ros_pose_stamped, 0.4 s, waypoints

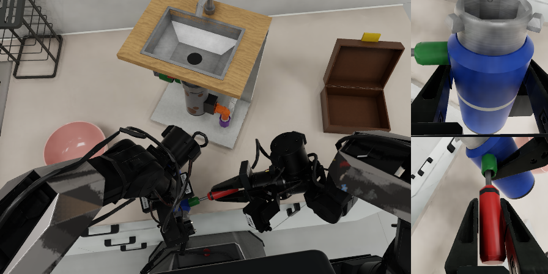R 219 -33 111, 6 91 -41, 66 27 70, 18. L 223 64 90, 0 -17 -99, -17 97 -16, 56. Camera 54 20 763, 41 -6 -91, -14 -99 0
right_pose: {position: {x: 0.2189, y: -0.0327, z: 0.1110}, orientation: {x: -0.315, y: -0.777, z: -0.517, w: 0.169}}
right_gripper: {position: 0.0180}
left_pose: {position: {x: 0.2228, y: 0.0642, z: 0.0901}, orientation: {x: 0.086, y: -0.993, z: 0.084, w: 0.008}}
left_gripper: {position: 0.0558}

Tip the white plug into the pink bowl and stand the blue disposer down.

right_pose: {position: {x: 0.2210, y: -0.0445, z: 0.1151}, orientation: {x: -0.315, y: -0.776, z: -0.521, w: 0.166}}
right_gripper: {position: 0.0034}
left_pose: {position: {x: 0.2225, y: 0.0639, z: 0.0901}, orientation: {x: 0.091, y: -0.992, z: 0.082, w: 0.009}}
left_gripper: {position: 0.0445}
